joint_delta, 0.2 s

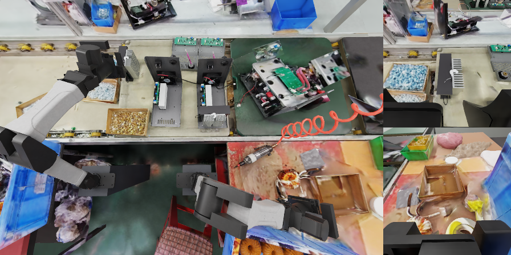R joints -107 91 52 4 -15 -9, -89 -667 163, 1 -84 -55, -100 0 -1, 37. L joints -18 110 90 -19 -13 -10, 507 119 218, 80 -2 -60, -2 -100 0, 70. Camera 82 -227 853, 23 0 -97, -1 -100 0

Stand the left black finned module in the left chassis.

L504523465536504501501
